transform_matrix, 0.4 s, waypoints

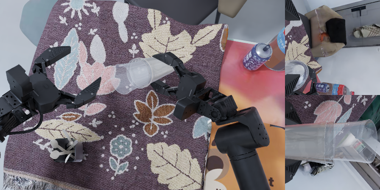R 507 26 115, 43 82 -37, 72 -7 69, 72. L 434 184 271, 79 -52 -33, -56 -83 -5, 108. Camera 206 3 923, 24 5 -97, 19 -98 0
right matrix: -0.547 0.718 0.432 0.507 0.564 -0.066 0.823 0.026 0.619 0.693 -0.368 0.115; gripper: 0.072
left matrix: 0.246 -0.561 0.790 0.434 -0.220 -0.826 -0.519 0.184 0.944 -0.046 -0.327 0.271; gripper: 0.108

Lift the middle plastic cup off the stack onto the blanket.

right matrix: -0.293 0.896 0.334 0.432 0.310 -0.242 0.919 0.024 0.904 0.373 -0.207 0.112; gripper: 0.068
left matrix: 0.177 -0.861 0.477 0.388 -0.392 -0.506 -0.769 0.140 0.903 -0.051 -0.427 0.270
